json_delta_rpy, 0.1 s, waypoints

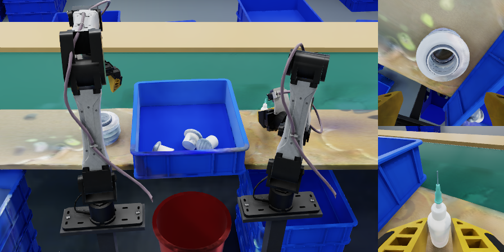R 371 -278 58, 91 33 -27, 34 -94 -2, 23. L 366 255 169, -1 0 -100, 44 -90 -1, 89. Camera -766 83 857, 80 -8 -59, -9 -100 0

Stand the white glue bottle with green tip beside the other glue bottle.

{"right": {"position": {"x": -0.6, "y": 0.4, "z": -6.3}, "rotation": {"roll": -0.4, "pitch": 0.0, "yaw": 0.2}, "grip": 0.21}, "left": {"position": {"x": 0.6, "y": 0.4, "z": 0.0}, "rotation": {"roll": 0.0, "pitch": 0.2, "yaw": 0.4}, "grip": 0.96}}
